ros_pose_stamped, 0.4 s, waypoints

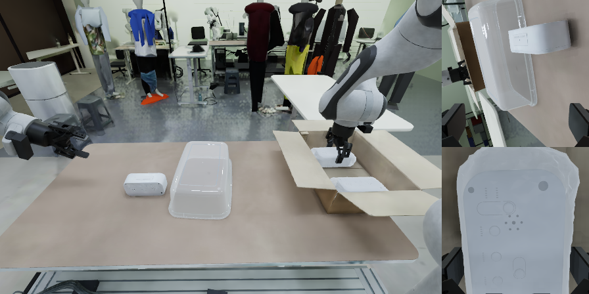R 575 -531 43, 0 0 -100, -100 3 0, 85. L 492 397 170, -2 -91 -40, 21 39 -90, 85. Camera -102 -39 556, 83 -3 -56, -4 -100 -1
right_pose: {position: {x: 0.5748, y: -0.5310, z: 0.0428}, orientation: {x: -0.695, y: 0.719, z: 0.000, w: 0.001}}
right_gripper: {position: 0.0849}
left_pose: {position: {x: 0.4919, y: 0.3970, z: 0.1703}, orientation: {x: 0.096, y: 0.833, z: -0.543, w: 0.049}}
left_gripper: {position: 0.0846}

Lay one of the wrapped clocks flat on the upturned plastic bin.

right_pose: {position: {x: 0.5753, y: -0.5312, z: 0.0434}, orientation: {x: -0.695, y: 0.719, z: -0.001, w: 0.002}}
right_gripper: {position: 0.0450}
left_pose: {position: {x: 0.4919, y: 0.3970, z: 0.1702}, orientation: {x: 0.096, y: 0.833, z: -0.543, w: 0.049}}
left_gripper: {position: 0.0847}
